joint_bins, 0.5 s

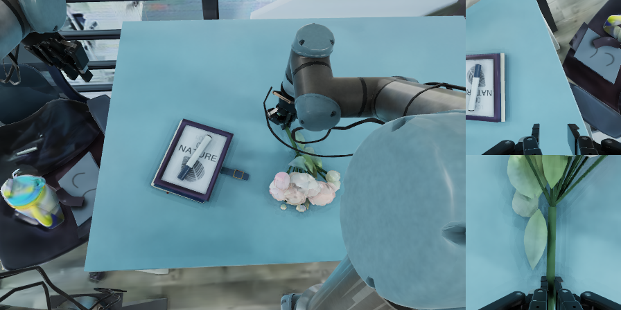R joints 89 -74 119 -135 -90 -16, 494 -191 27, 0 0 -100, -26 97 1, 10. L joints 82 -81 97 -103 -104 13, 530 301 216, -8 -23 -97, 34 91 -24, 36. Camera 80 -15 756, 41 -3 -91, -4 -100 1

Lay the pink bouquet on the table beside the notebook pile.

128 128 129 127 128 128 88 128 128 128 128 128 128 106
